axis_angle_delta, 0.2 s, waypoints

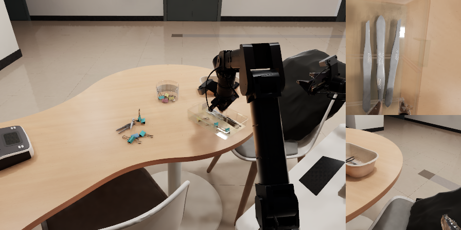R 248 -315 132, 99 -9 -13, -8 -99 6, 88. L 408 -15 35, 20 -26 -95, 4 -96 27, 15. Camera -119 709 565, 63 -56 -53, -66 -75 0

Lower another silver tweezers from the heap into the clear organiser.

right rotation: 0.66 -0.71 -0.25 0.1
left position: -0.1 0.5 2.6; rotation: 0.69 -0.33 -0.64 0.7; gripper: 2.2
